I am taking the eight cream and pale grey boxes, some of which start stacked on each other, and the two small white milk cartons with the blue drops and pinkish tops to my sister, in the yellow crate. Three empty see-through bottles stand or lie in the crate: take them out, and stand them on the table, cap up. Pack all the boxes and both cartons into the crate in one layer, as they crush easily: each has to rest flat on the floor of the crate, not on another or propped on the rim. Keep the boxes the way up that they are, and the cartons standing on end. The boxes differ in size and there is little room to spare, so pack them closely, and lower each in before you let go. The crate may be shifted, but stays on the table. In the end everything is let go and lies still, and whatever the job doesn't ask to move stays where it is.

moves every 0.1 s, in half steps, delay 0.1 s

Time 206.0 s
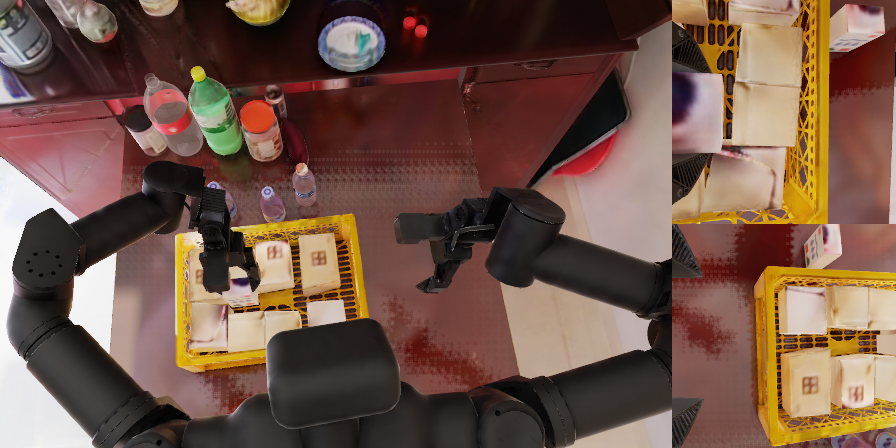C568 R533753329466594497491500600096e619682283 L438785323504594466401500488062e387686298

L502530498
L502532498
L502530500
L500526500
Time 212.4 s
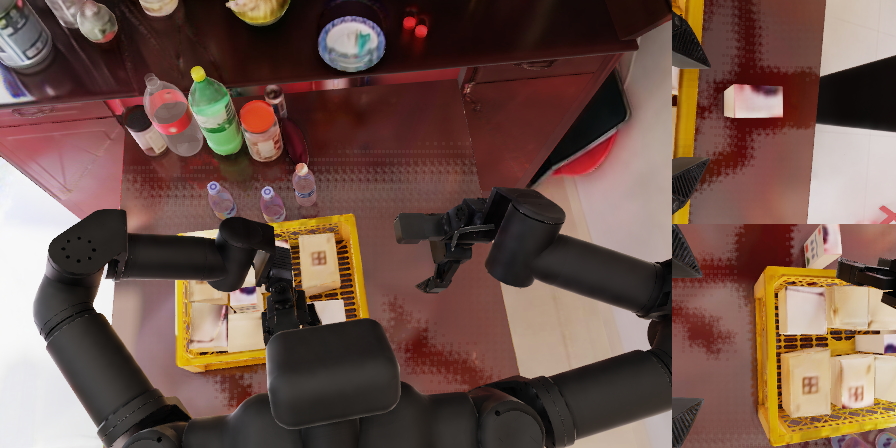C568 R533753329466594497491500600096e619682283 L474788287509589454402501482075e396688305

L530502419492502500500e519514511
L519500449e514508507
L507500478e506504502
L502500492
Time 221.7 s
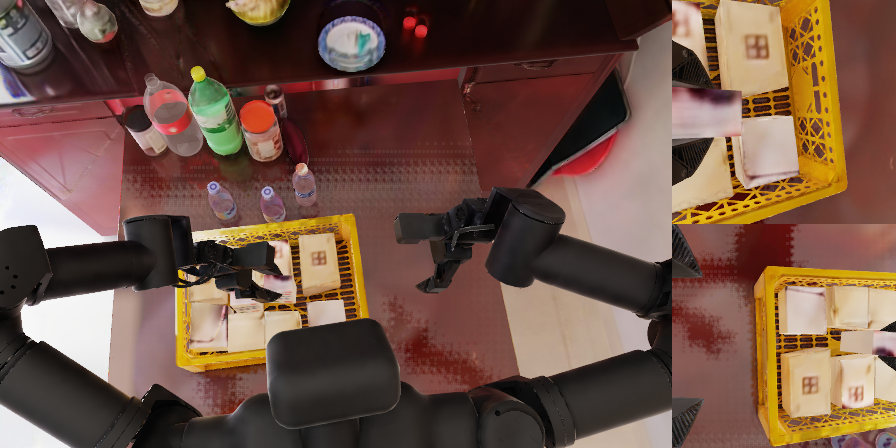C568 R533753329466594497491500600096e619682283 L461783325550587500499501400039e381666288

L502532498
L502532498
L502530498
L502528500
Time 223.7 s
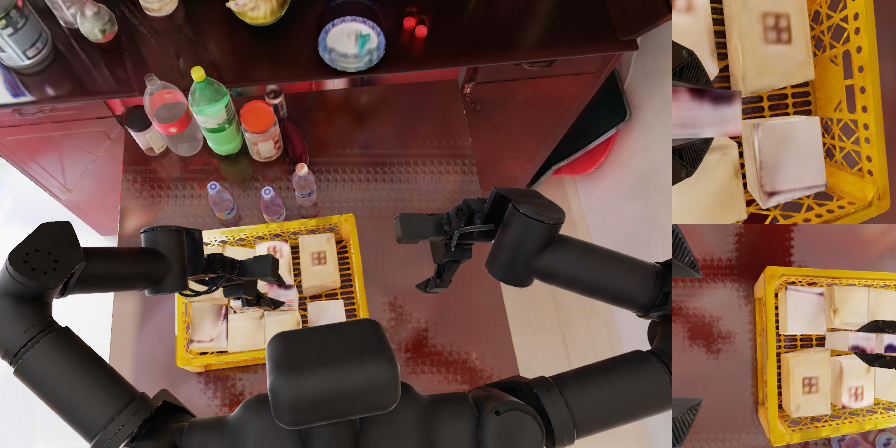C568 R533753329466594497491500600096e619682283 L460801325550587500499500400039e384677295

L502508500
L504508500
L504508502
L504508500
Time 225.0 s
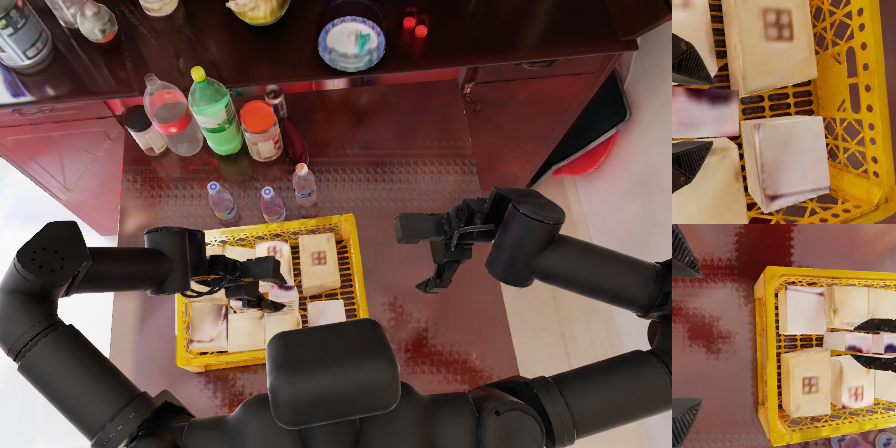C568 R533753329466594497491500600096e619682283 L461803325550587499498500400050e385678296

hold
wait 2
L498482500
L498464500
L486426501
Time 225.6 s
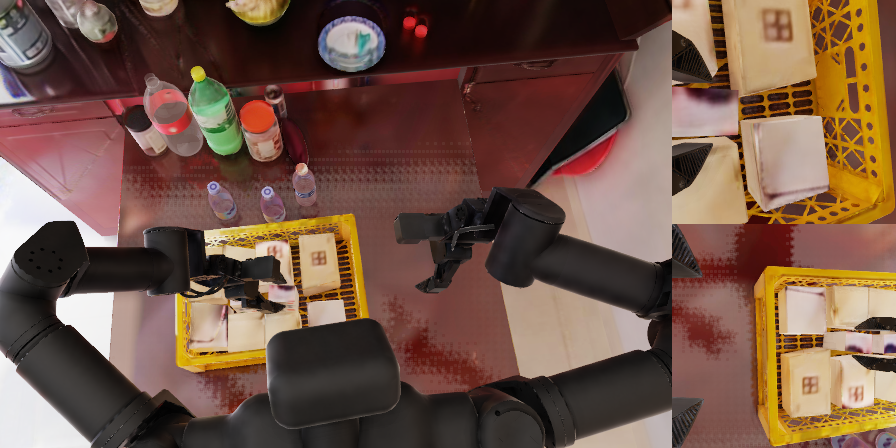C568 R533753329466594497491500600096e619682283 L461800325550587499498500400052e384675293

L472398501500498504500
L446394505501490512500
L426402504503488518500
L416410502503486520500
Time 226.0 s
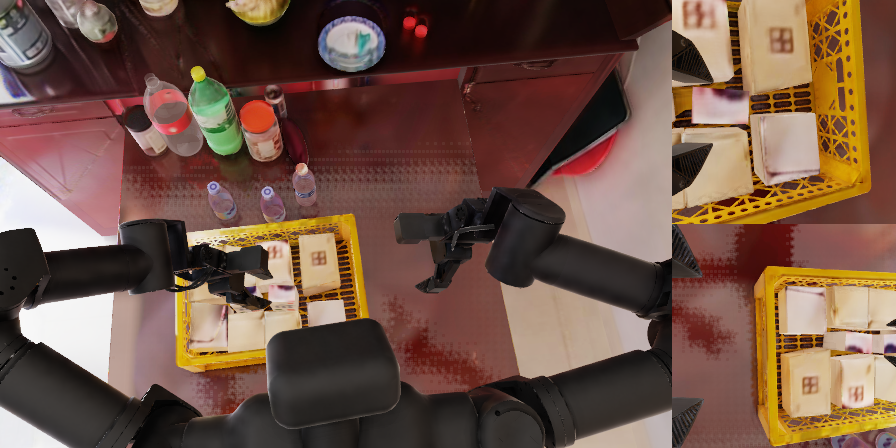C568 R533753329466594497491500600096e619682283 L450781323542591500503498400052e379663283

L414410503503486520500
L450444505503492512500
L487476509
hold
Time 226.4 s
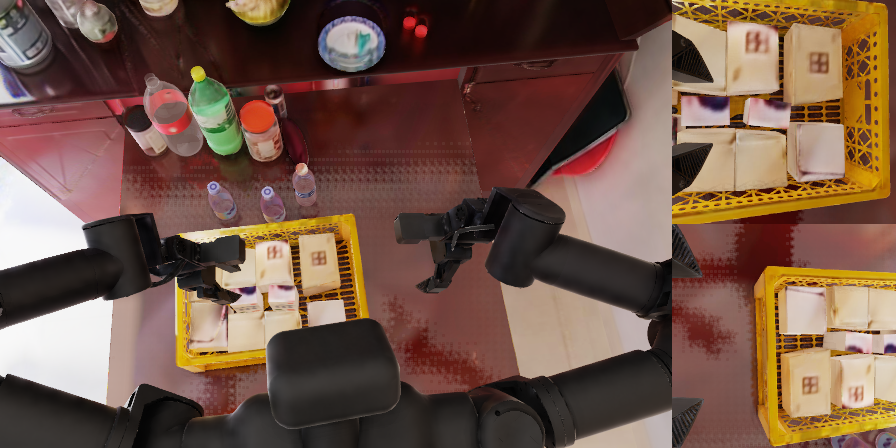C568 R533753329466594497491500600096e619682283 L440770324534594503509500400052e376654272

hold
hold
hold
hold
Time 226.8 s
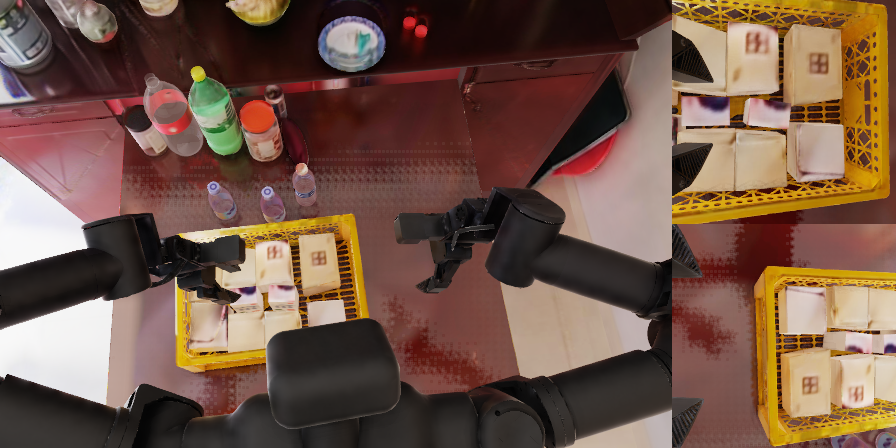C568 R533753329466594497491500600096e619682283 L440770323534594503509500400052e376653272

hold
hold
hold
hold
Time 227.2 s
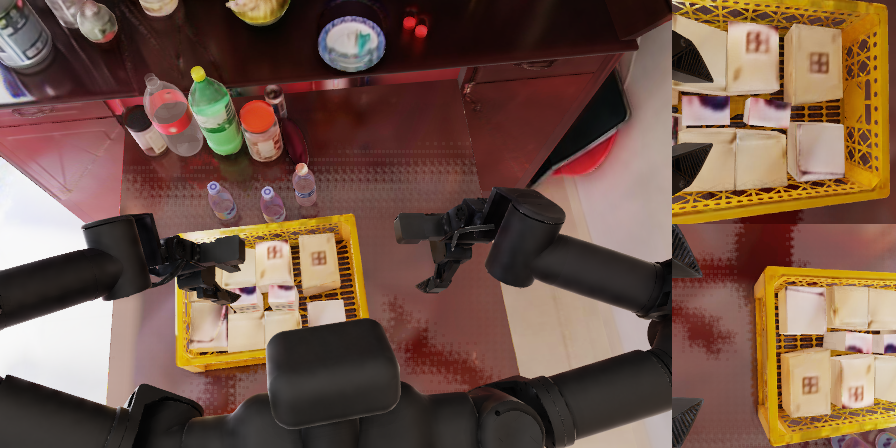C568 R533753329466594497491500600096e619682283 L440770323534594503509500400052e376653272

hold
hold
hold
hold
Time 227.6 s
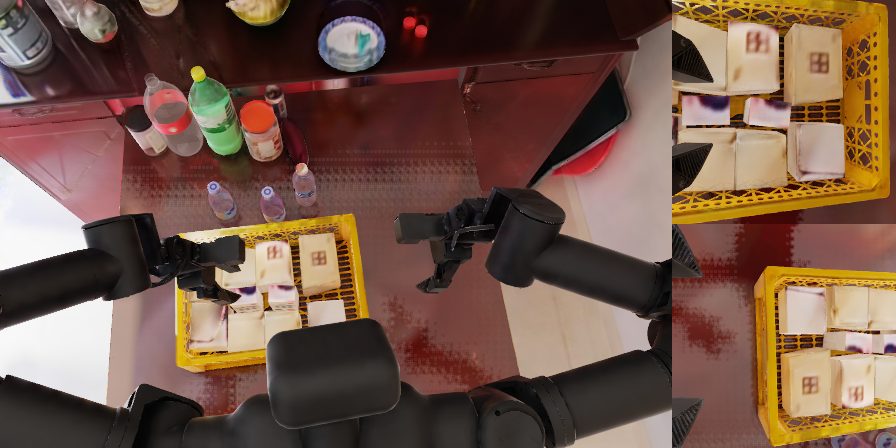C568 R533753329466594497491500600096e619682283 L440770323534594503509500400052e376653272

done
